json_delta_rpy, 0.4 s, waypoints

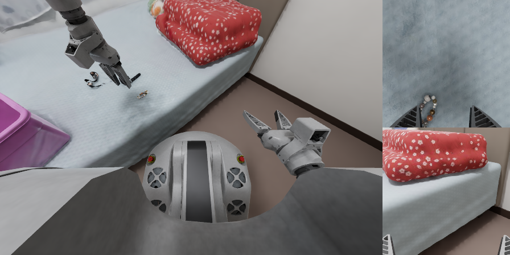R 287 -258 121, 94 0 -34, 0 -100 1, 119. L 474 365 111, 5 2 -100, 29 96 3, 54. Base. Head 0 62. Camera 35 25 482, 46 0 -89, 0 -100 0

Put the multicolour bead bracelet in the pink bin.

{"right": {"position": {"x": 0.0, "y": 0.0, "z": -0.1}}, "left": {"position": {"x": 56.3, "y": -61.0, "z": -41.9}, "rotation": {"roll": -0.9, "pitch": 2.4, "yaw": -12.0}, "grip": 0.46}, "head": {"pan": 0.0, "tilt": -0.1}}
